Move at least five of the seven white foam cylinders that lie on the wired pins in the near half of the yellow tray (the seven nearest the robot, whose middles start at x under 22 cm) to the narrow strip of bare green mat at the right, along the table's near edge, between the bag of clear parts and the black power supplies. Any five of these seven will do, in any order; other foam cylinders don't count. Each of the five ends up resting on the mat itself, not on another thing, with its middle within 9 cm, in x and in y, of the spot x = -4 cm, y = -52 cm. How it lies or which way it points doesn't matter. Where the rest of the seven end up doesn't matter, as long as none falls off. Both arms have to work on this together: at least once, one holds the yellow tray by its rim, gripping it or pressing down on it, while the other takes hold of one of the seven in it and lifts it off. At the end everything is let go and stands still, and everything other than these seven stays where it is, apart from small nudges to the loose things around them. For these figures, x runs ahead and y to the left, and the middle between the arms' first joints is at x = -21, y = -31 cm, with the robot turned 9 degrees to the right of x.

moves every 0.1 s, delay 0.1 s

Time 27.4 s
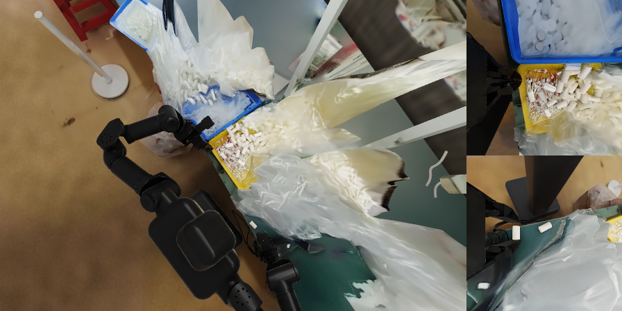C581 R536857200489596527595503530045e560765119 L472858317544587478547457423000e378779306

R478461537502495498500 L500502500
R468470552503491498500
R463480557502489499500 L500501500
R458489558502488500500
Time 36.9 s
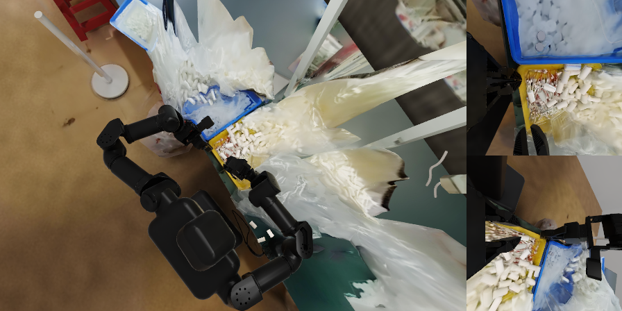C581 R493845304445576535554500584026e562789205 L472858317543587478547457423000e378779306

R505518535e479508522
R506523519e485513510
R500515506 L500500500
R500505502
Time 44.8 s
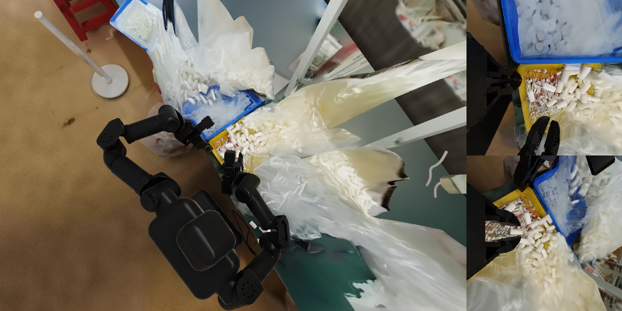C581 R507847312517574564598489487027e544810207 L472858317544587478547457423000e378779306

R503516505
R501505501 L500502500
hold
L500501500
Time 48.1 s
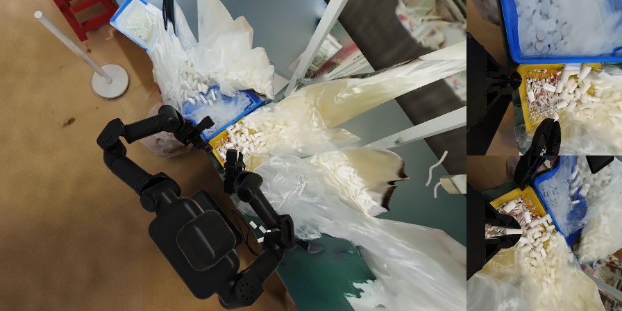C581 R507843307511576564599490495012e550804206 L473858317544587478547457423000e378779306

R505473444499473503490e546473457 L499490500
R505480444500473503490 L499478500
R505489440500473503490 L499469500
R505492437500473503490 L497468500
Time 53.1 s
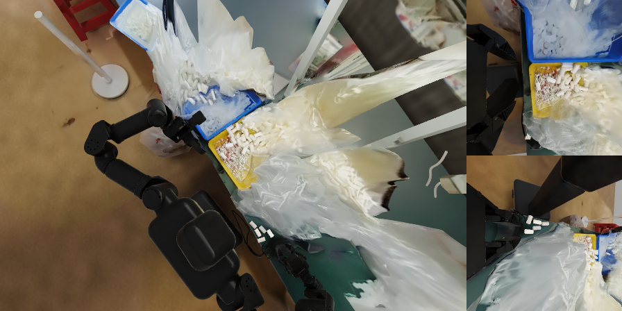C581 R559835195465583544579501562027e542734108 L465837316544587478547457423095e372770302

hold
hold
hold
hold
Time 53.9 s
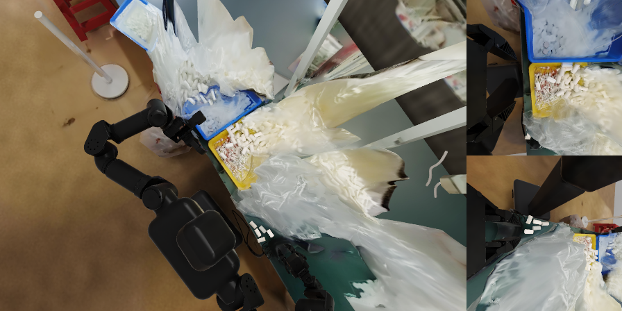C581 R558835195465583544579501562027e542734108 L465837316544587478547457423095e372770302

hold
hold
hold
hold
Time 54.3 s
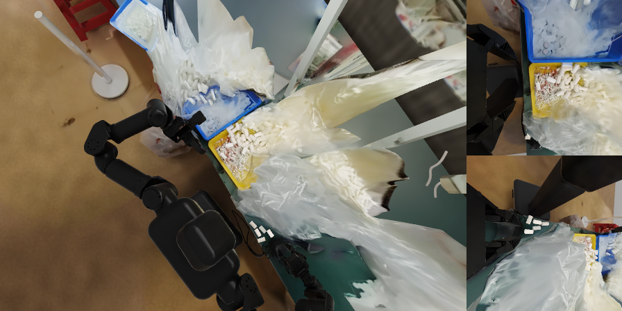C581 R558835195465583544579501562027e542734108 L465837316544587478547457423095e372770302

done
